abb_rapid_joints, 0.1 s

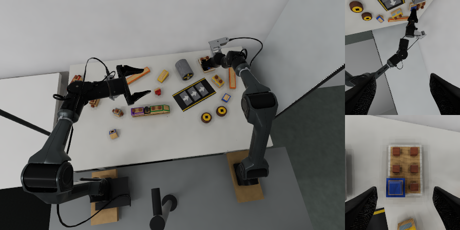R joints -2 128 -98 12 41 -23, 555 -252 58, 42 11 -90, 23 -97 -1, 83. L joints -10 85 -66 -76 61 -67, 333 77 308, 31 -90 -32, 94 23 27, 81. Camera -46 -5 908, 37 -2 -93, -9 -100 -2
T_ROB_R: MoveAbsJ [-1.8,128.1,-98.4,12.1,41.1,-23.1], vmax, fine, tool0;
T_ROB_R: g_MoveTo 82.8;
T_ROB_L: MoveAbsJ [-10.1,84.6,-66.5,-76.2,61.4,-66.8], vmax, fine, tool0;
T_ROB_L: g_MoveTo 80.6;

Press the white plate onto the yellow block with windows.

T_ROB_R: MoveAbsJ [-0.7,128.2,-99.3,11.8,36.8,-20.9], vmax, fine, tool0;
T_ROB_R: g_MoveTo 83.5;
T_ROB_L: g_MoveTo 80.8;
